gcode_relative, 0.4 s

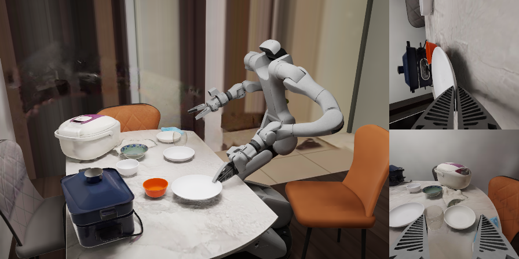R 349 -265 159, 92 -1 -38, 0 -100 1, 119. L 475 374 41, 86 19 -48, -48 -5 -88, 4. Camera 1067 1677 817, -33 -88 -34, -94 35 0

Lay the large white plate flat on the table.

T1 G91 G1 X0.0 Y0.0 Z0.0 A0.0 B0.0 C0.0 S119.2
T2 G91 G1 X-0.4 Y-0.1 Z-13.4 A-0.2 B0.1 C0.0 S0.0
